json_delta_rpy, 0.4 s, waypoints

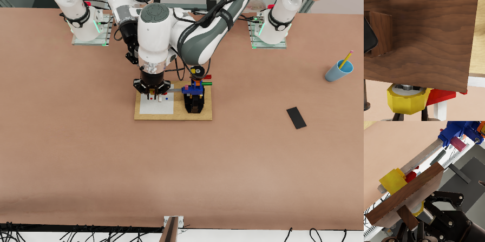R 404 -124 284, 88 36 -32, -3 71 70, 15. L 497 -97 228, 16 -15 -98, -4 99 -16, 24. Camera 840 27 936, -32 0 -95, -1 100 0

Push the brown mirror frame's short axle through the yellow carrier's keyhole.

{"right": {"position": {"x": -1.2, "y": -6.9, "z": -15.7}, "rotation": {"roll": 0.7, "pitch": 1.7, "yaw": 0.6}, "grip": 0.00}, "left": {"position": {"x": 3.2, "y": -4.7, "z": 5.9}, "rotation": {"roll": -1.3, "pitch": -0.9, "yaw": 0.0}, "grip": 0.26}}
